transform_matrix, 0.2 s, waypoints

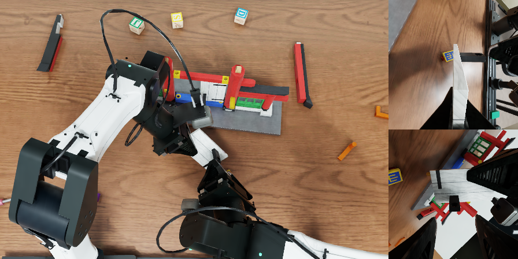R 199 -26 160, 86 10 -49, 33 63 71, 51. L 250 33 130, -33 -62 -71, -86 -11 51, 6. Camera 31 37 885, 33 -1 -94, 1 -100 1
right matrix: -0.382 0.328 0.864 0.199 0.773 0.625 0.105 -0.026 -0.506 0.708 -0.492 0.160; gripper: 0.051
left matrix: 0.396 -0.855 -0.334 0.250 -0.774 -0.114 -0.623 0.033 0.495 0.505 -0.707 0.130; gripper: 0.006

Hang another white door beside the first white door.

right matrix: -0.385 0.331 0.862 0.204 0.775 0.623 0.107 -0.025 -0.501 0.709 -0.496 0.156
left matrix: 0.395 -0.856 -0.333 0.250 -0.773 -0.114 -0.624 0.033 0.496 0.504 -0.707 0.130; gripper: 0.000
